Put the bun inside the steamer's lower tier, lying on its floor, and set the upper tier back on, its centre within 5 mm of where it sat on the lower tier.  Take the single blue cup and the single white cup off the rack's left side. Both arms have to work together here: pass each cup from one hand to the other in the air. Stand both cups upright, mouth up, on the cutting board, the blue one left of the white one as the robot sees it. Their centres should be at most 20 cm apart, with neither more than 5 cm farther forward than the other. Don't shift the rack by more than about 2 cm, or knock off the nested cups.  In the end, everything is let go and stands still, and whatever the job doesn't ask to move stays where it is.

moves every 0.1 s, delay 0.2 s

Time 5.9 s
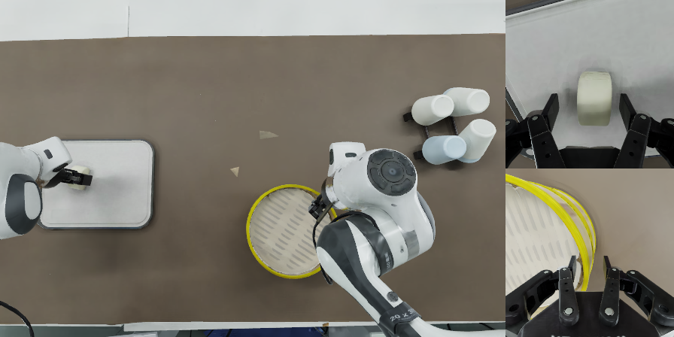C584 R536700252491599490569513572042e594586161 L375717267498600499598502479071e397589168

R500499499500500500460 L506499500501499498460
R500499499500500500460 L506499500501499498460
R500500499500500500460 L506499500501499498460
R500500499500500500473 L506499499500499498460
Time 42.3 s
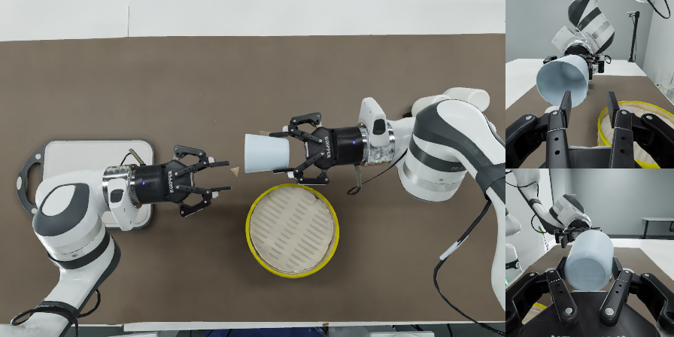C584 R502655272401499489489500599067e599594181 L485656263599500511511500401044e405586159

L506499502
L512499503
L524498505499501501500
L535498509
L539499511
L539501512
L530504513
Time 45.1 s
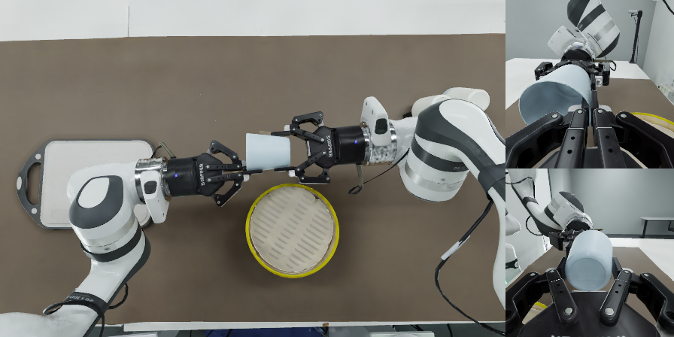C584 R503655273400500490490500600069e599594181 L500655266599501510510499401005e409587163

R502501502500500500505 L496500501
R505502504 L495500502
R506502505 L495500502
R505502505 L496500501
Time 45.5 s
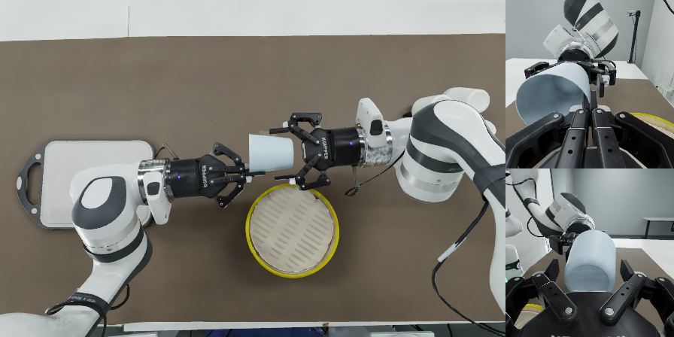C584 R501655272401499489489500599088e598594180 L501655265600501509509499400003e409587163

R504502504 L497500501
R502502502
R501502501
hold
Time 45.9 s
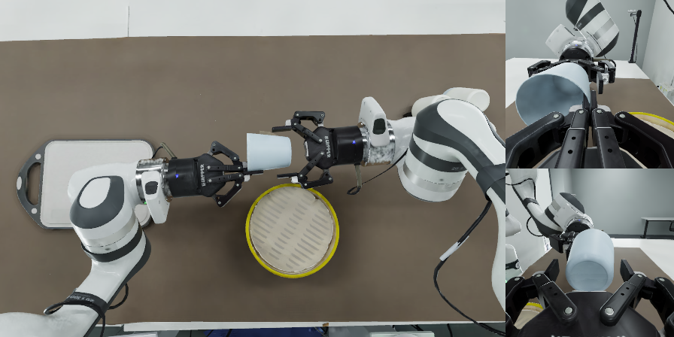C584 R502655273401500490490500599088e599594181 L500655266600501510510499400003e409587163

R507503502501499497500 L492500498501500502496
R514505505501499494500 L483502497500500505496
R526508509502499489500 L469504497500499509496
R535509511502498486500 L459504495500498512496
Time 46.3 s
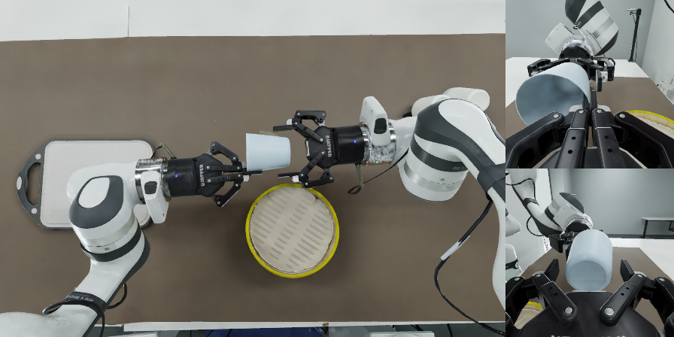C584 R503655273401500490490500599088e599594181 L499656266600503509509499400003e409587163

R539508511503498484500 L454502494499497513496
R540507511503498483500 L452501491498497514496
R540507509503499483500 L452502489498497515496
R540507509503499482500 L452503488498497515496
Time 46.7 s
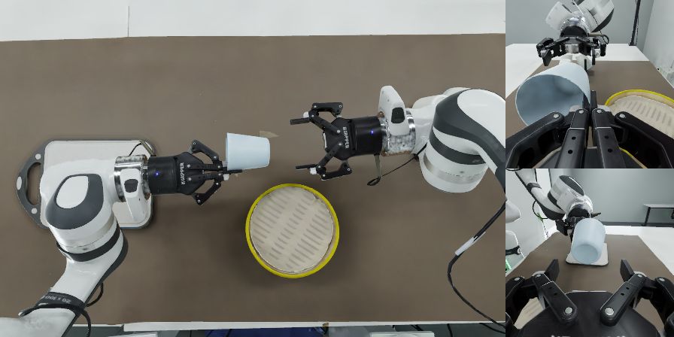C584 R513658278401512489489500599088e601594181 L488659266599515509509501400003e406586160

R530505505502499486500 L464501489499497511496
R530505505502499486500 L465502490499497511496
R531506505503498485500 L463504490499497512496
R536508507503498483500 L457506490498497514496
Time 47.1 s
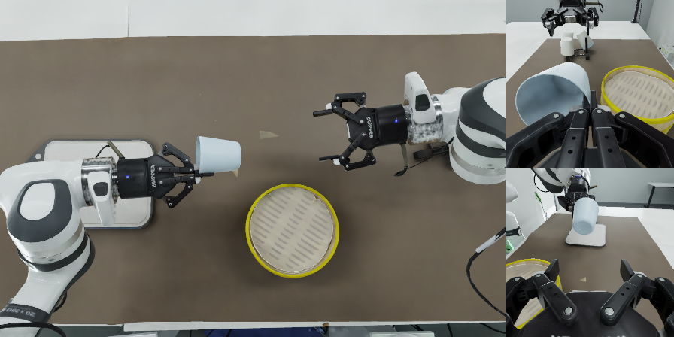C584 R524660282404527489488499599088e602594180 L474661265595529510510502400003e403584154

R529505505502498486500 L465502491498497511496
R531504506502499486500 L464501491499497511496
R532506506503498485500 L462503491499497512496
R537507508503498483500 L457505491499497514496
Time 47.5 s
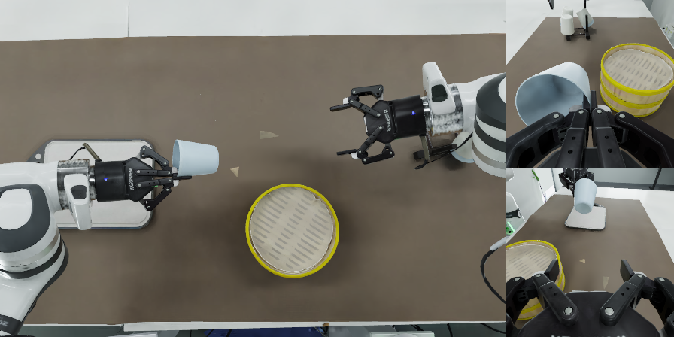C584 R534662285409540489487499599088e603594180 L462664264590542510510502401003e401583149

R529505506502499487500 L466502492499497511496
R530505507502499487500 L465501492499497511496
R532507507502498485500 L464503491499497513496
R537509509502498483500 L459504491500497514496
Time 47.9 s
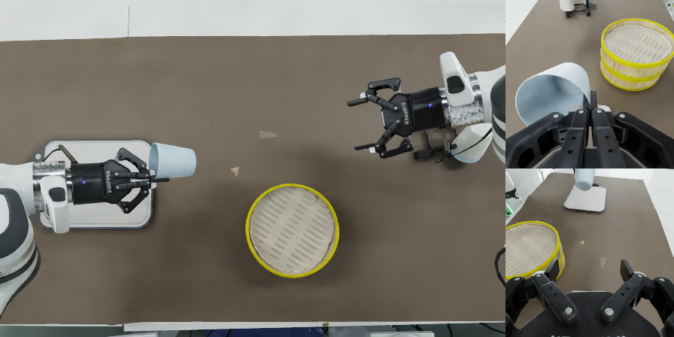C584 R544664288416552489486498599088e604594180 L450666263584553510510503401003e399583146

R529507508502498487500 L467501492500497511496
R530507510502498487500 L466501492500497511496
R532510511502498486500 L464503492500497512496
R537511513502498484500 L459504492500497514496
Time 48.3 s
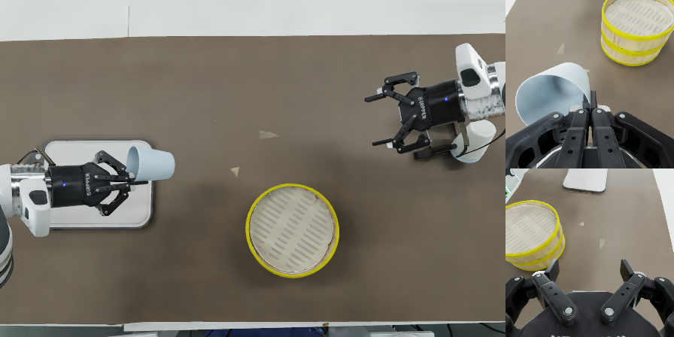C584 R553665290424564490485498599088e605594180 L438669261576565510510504401003e398582143

R529510511502498487500 L468502493500497511496
R530510513502498486500 L467501493500496511496
R532512513501498485500 L464502493500497512496
R537512515502498484500 L459503493500497514496
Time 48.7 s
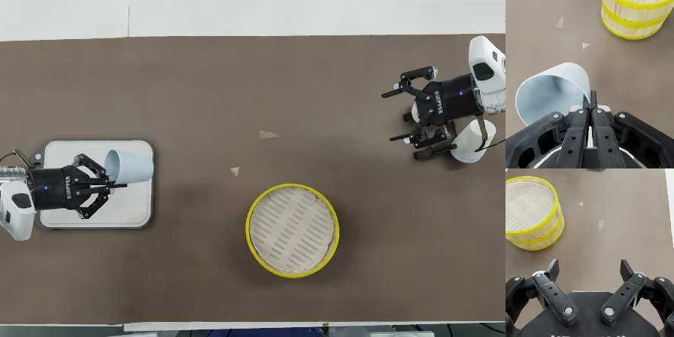C584 R563667293433574491484497599088e606594181 L426671260566574510511504401003e398582141

R529510513501498487500 L468501494501497511496
R530510514501498487500 L468501495501497511496
R532512514501498485500 L465502495501497512496
R537512515502498483500 L460504494500497514496
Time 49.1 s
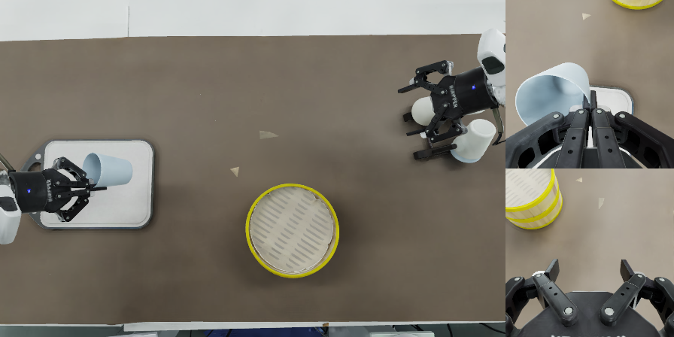C584 R573669296444582492483497598088e606595182 L413674258555583510511505401003e397582139

R529510513501498486500 L469502495501497510496
R529511513502498486500 L469504495501497511496
R531513514502498485500 L466507495501497512496
R535516515502497483500 L461510494501497515496
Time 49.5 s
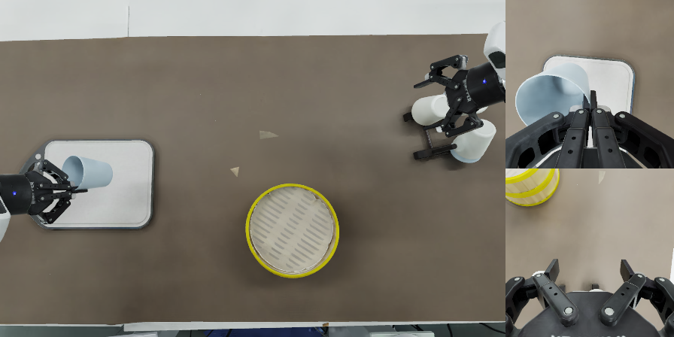C584 R583671299455589494482498598088e606597184 L401676257544589510511506401003e397582138

R527513513501498486500 L471508495501498511496
R527516513501498486500 L473514495501498511496
R529520514502498485500 L473520494501498513496
R533524514502498483500 L469526494501497515496
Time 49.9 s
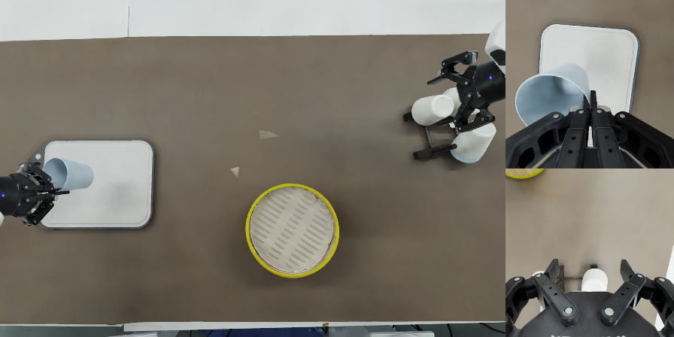C584 R593674302468595495481498598088e606598186 L390679256531594510511507401003e397582138

R525519511501498486500 L479521496501497512496
R521520509501498487500 L485523497501498511496
R519520509501498487500 L488524499500498510496
R518520508501498488500 L489526499500498510496
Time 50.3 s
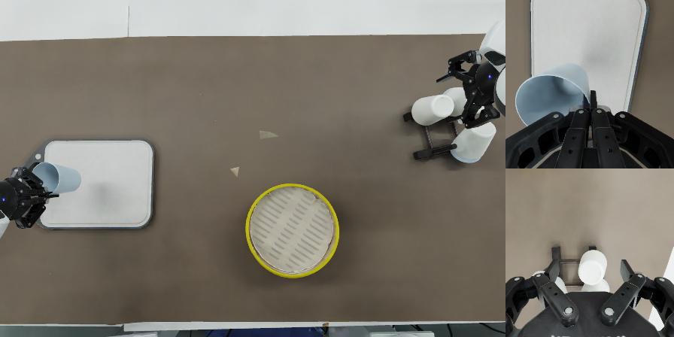C584 R601680305481598497480499598088e606599188 L380686254518598510511509401003e397582138

R516519506501498489500 L490525500500498509496
R514518504501498490500 L492523501500498507496
R511514502501498492500 L494518502501498505496
R509512500500498493500 L496515502501498505496
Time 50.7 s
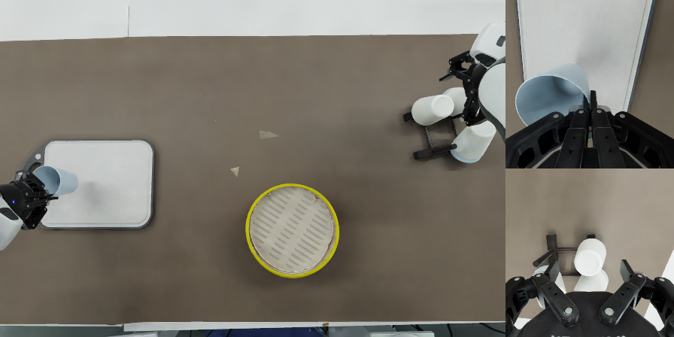C584 R606684308490600498479500598088e605601190 L376692253508599510510509401003e398582139

R508511499500498494500 L496513502501498504496
R508511499500499494500 L497512502501498504496
R508512500500499494500 L498512502500498504496
R508512500500499493500 L498513502500498504496
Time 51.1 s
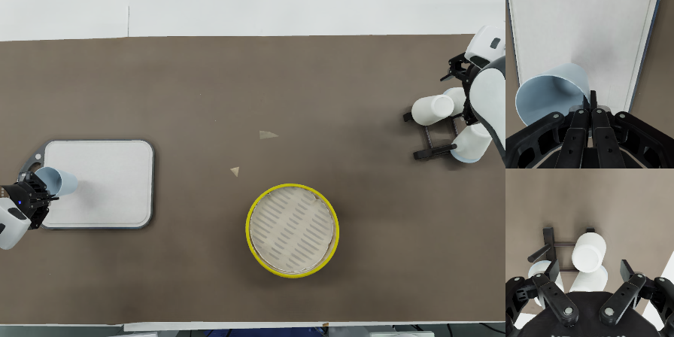C584 R608687309495600499479500598088e604601191 L374696253504599510510510401003e398582140

R507511499500498494500 L499512503501499504496
R505509499500498495500 L500510503
R503507498500498496500 L500507503
R503506498500499496500 L501505503
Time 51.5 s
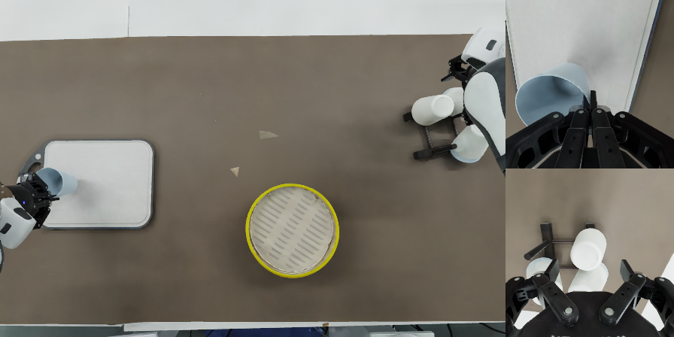C584 R610689310498600500479500598088e604602191 L373698253501600510510510401003e398582141

R503505497500499497500 L501504503
R503505497499499497500 L501503503
R502504497 L502504503
R501502498 L502503502
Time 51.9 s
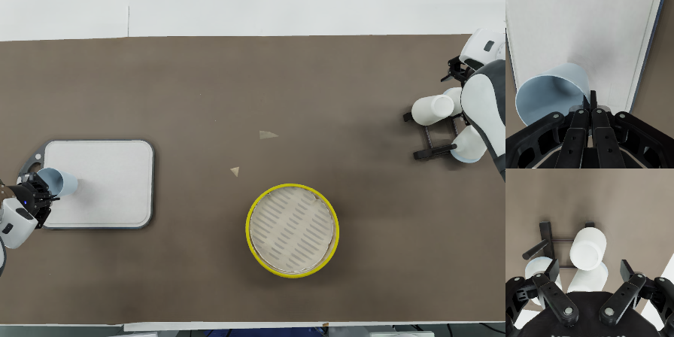C584 R610690310499600500478500598088e604602191 L373699253500599510510510401003e398582142

L501503501
hold
hold
hold
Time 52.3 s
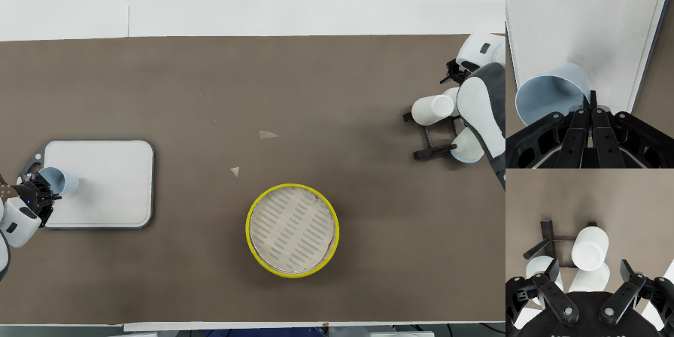C584 R610690309501600499478501597088e603602191 L373699254499599511511511401003e398582142

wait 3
R500505500 L500504500
R500509500 L500509500
R500521500 L500517499
R500530500 L500523499
R500535500 L501521500
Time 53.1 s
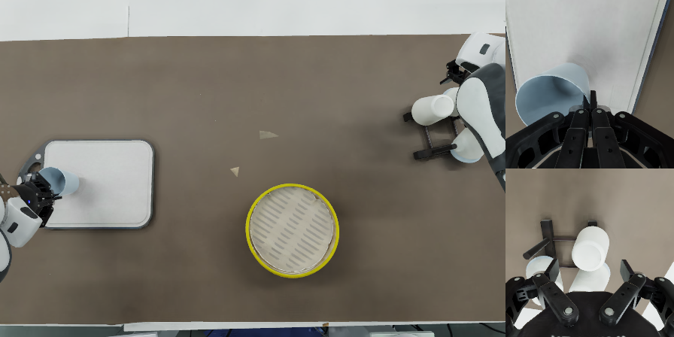C584 R611692309501600499478501597088e603602192 L373700254499599511511511401003e398582143

R499535500 L501517500499500499496
R498526500 L501510501
R498517501 L501504501
R497507501 L501501502
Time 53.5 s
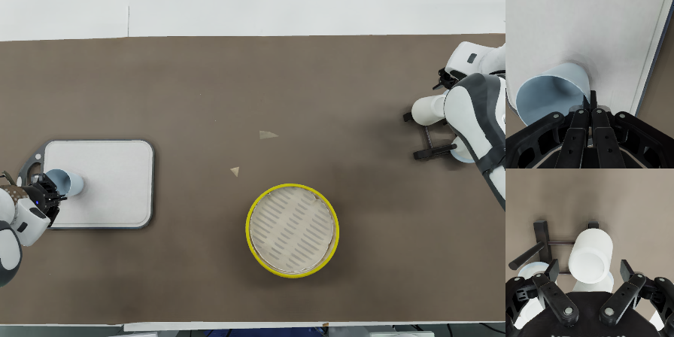C584 R611701309502600499478502598088e603604193 L373706253499599510511511401003e398583146

R497502501 L502500501
R497500501 L502500501500500499527
R497500501 L502500501500500499527
R497500501 L502500501500500499526
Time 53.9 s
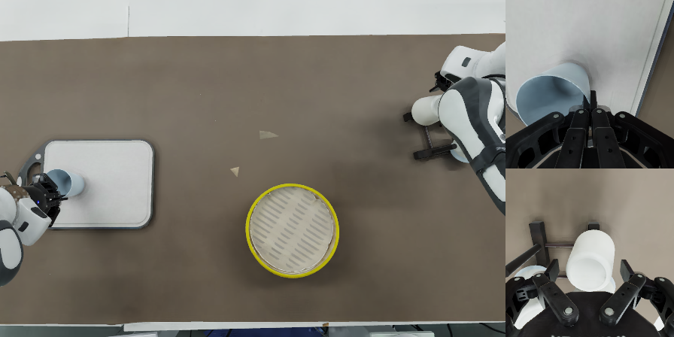C584 R611704309502600499478502598088e603604194 L373707253499599510511510401003e398583147

R497500501 L502500501500500499515
R497500501 L502500501
R498500500 L502500501
L502500501
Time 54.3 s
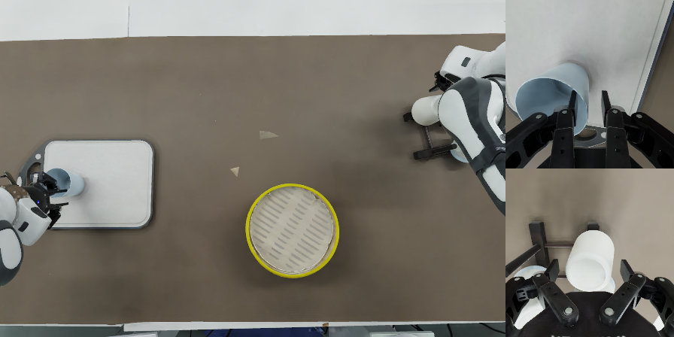C584 R611704309502600499478501598088e603604194 L373707253499599510511510401030e398583147

L501500501
L501500501
hold
hold
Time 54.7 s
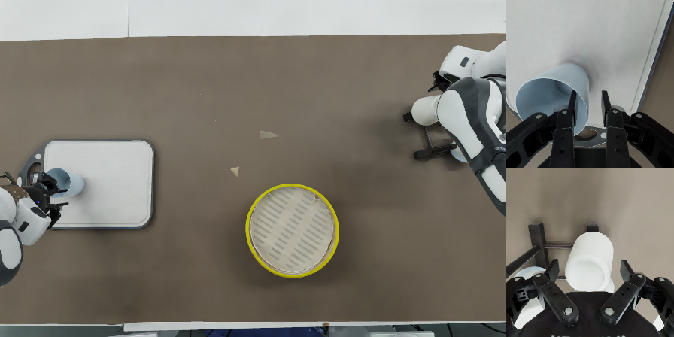C584 R611704309502600499478501597088e603604194 L373707253499599510511510401030e398583147

hold
R499499500500500500460 L500492501
R499499500500500500460 L499484501
R499493500500500500460 L502470500500501497500
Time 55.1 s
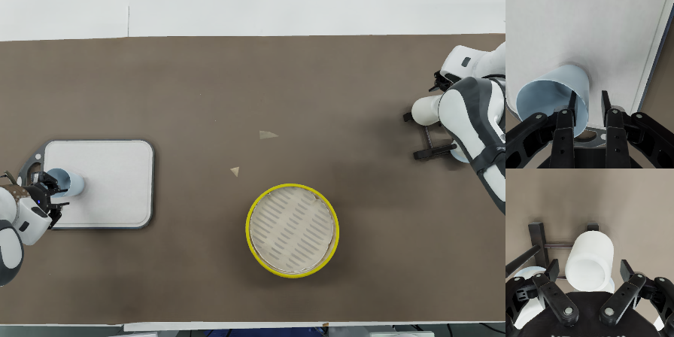C584 R611704309501600499478501598088e603605194 L373707253499599510511510401030e398583147

R499487500500500500460 L505458498500501495500
R499484500500500500460 L507455496500501494500
R499465499500500500460 L516446494501501489500
R499448498500500500460 L526441493501501484500
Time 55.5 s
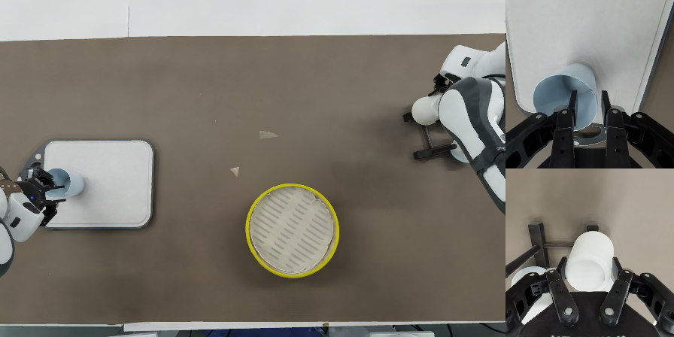C584 R611704309501600499478501598067e603604194 L374701256502599510511510401030e397583145

R499431496499500501490 L538443493502501479515
R499422495 L545447494502502477515
R494428493498500505490 L548459494502502478514
R489439493497500509490 L548469495501502480500
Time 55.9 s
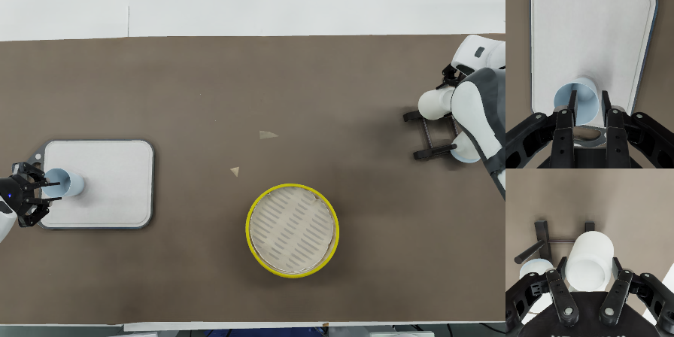C584 R610691310501600501478499597067e604602191 L382686256520597511513509401036e397582140

R486453493496501511490 L544478495501501483500
R476465491496501515490 L545482495501501484500
R468473490496500518490 L545483495501501484500
R463477488496499519490 L544484494501501484500
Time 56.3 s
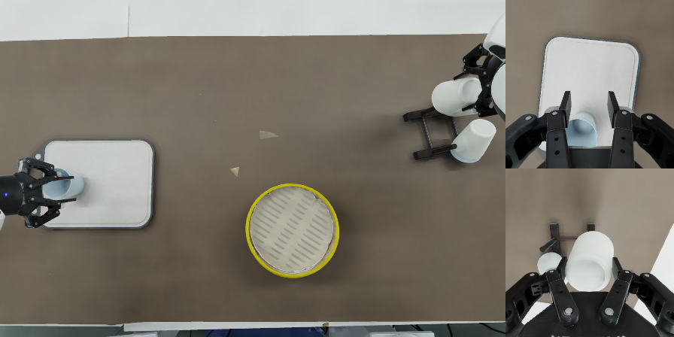C584 R608673308494600500479499598067e605599188 L396678258540591512513508401045e397582138

R458480485496499520490 L543484494501502484500
R454482482496498520490 L543485494500502483500
R453484480496498520490 L542487494500501483500
R451486478496498520490 L542488495500501483500
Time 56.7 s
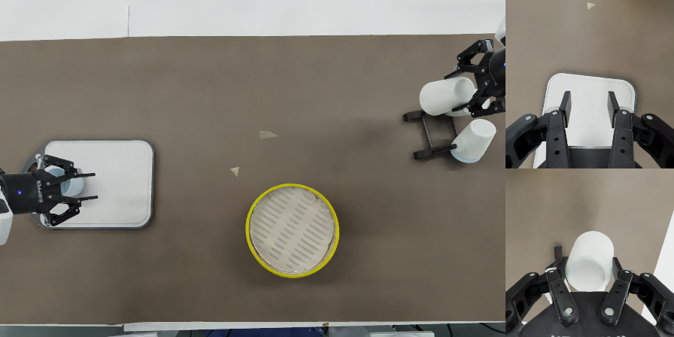C584 R598668306477597497482499598067e606599188 L411674259555582513513507401045e397582138

R451489476496499521490 L542491496500501484500
R452490474496499521490 L542493496500502484500
R452489473497499521490 L542494496500502484500
R452489473497499521490 L543493496500502483500
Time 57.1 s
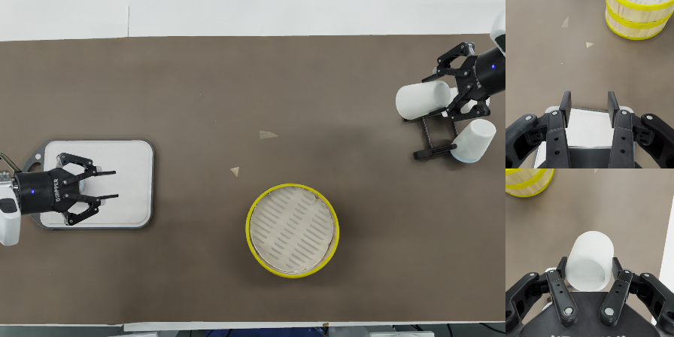C584 R584666303459591494483498598067e606598187 L425669260570570514514506401045e397582139

R453488474498499520490 L541494496500502484500
R453489476498499520490 L541493496500502484500
R453489477498500521490 L542493496500501483500
R455489479499500520490 L541493496500501484500
